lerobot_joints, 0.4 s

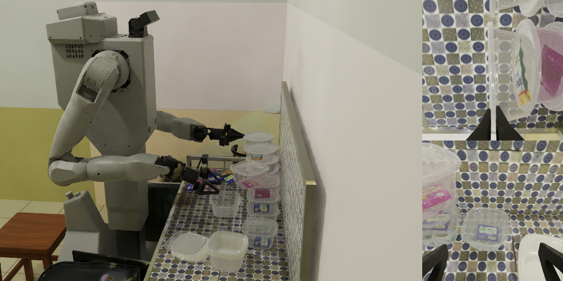R joints 30 -4 -4 125 -4 -27 1, 454 -252 254, 93 0 -37, 1 -100 2, 89. L joints -15 36 -20 -116 -62 28 -2, 529 232 300, 100 -3 -2, -2 0 -100, 5. Camera 599 -1747 996, -11 93 -34, 99 11 0
{"right_j1.pos": 30.0, "right_j2.pos": -3.9, "right_j3.pos": -3.7, "right_j4.pos": 125.2, "right_j5.pos": -3.8, "right_j6.pos": -27.0, "right_j7.pos": 0.9, "right_grip.pos": 99, "left_j1.pos": -14.6, "left_j2.pos": 36.5, "left_j3.pos": -20.1, "left_j4.pos": -115.7, "left_j5.pos": -61.7, "left_j6.pos": 28.3, "left_j7.pos": -2.4, "left_grip.pos": 5}

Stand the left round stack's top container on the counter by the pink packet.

{"right_j1.pos": 30.0, "right_j2.pos": -4.0, "right_j3.pos": -3.8, "right_j4.pos": 125.5, "right_j5.pos": -3.9, "right_j6.pos": -27.2, "right_j7.pos": 1.0, "right_grip.pos": 99, "left_j1.pos": -14.3, "left_j2.pos": 37.0, "left_j3.pos": -20.0, "left_j4.pos": -117.5, "left_j5.pos": -62.5, "left_j6.pos": 29.5, "left_j7.pos": -1.7, "left_grip.pos": 0}
